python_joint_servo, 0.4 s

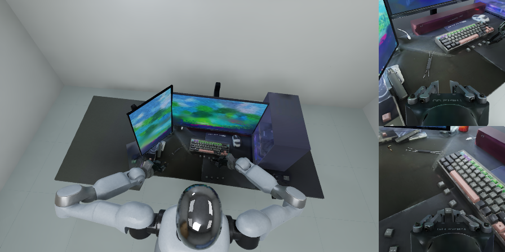R joints -15 37 -54 88 51 -17 -19, 518 -130 31, 38 59 -71, 84 -54 0, 16. L joints 10 -6 69 -119 -70 8 -7, 434 205 121, 61 -47 -64, -60 -80 1, 25. Camera -105 38 1426, 55 2 -83, 8 -100 3
right.servo_j([-0.270, 0.646, -0.946, 1.530, 0.882, -0.304, -0.334])
right.gripper.move(0.016)
left.servo_j([0.178, -0.100, 1.201, -2.083, -1.220, 0.133, -0.127])
left.gripper.move(0.025)

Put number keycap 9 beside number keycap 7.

right.servo_j([-0.288, 0.576, -0.950, 1.582, 0.879, -0.273, -0.333])
right.gripper.move(0.008)
left.gripper.move(0.026)
